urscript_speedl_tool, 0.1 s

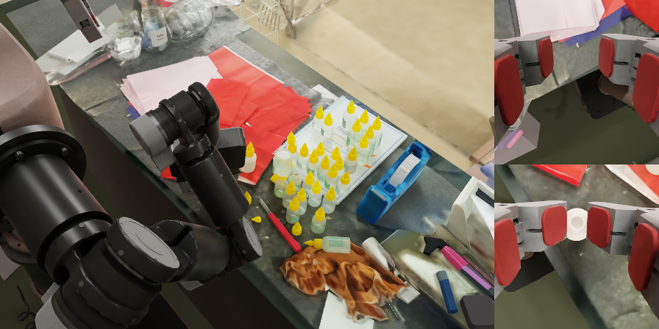R -89 923 729, -5 94 34, 99 0 15, 15. L -375 742 1068, 31 95 -7, 28 -16 -95, 52. Camera 986, 0 76 65, 100 0 0

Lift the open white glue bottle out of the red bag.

speedl(in_tool([0.007, 0.002, -0.003, 0.00, 0.00, 0.00]), a=5) # right
rq_move(219) # right
speedl(in_tool([0.000, 0.000, 0.000, 0.00, 0.00, 0.00]), a=5) # left
rq_move(131) # left
